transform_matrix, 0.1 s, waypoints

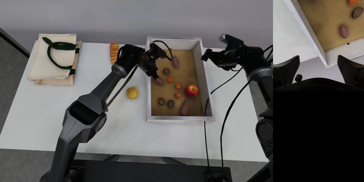R 554 -296 184, 46 1 -89, 30 94 17, 84. L 502 -9 158, 25 -36 -90, 81 59 -1, 27. Camera 160 47 758, 35 2 -94, 6 -100 0
right matrix: -0.834 0.299 0.463 0.554 0.345 0.938 0.015 -0.296 -0.430 0.172 -0.886 0.184; gripper: 0.084
left matrix: -0.528 0.810 0.253 0.502 0.726 0.586 -0.360 -0.009 -0.440 -0.006 -0.898 0.158; gripper: 0.027

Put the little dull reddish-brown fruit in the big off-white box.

right matrix: -0.829 0.308 0.468 0.555 0.349 0.937 0.002 -0.296 -0.438 0.165 -0.884 0.185; gripper: 0.085
left matrix: -0.519 0.824 0.228 0.456 0.749 0.567 -0.343 -0.093 -0.412 -0.008 -0.911 0.097; gripper: 0.023
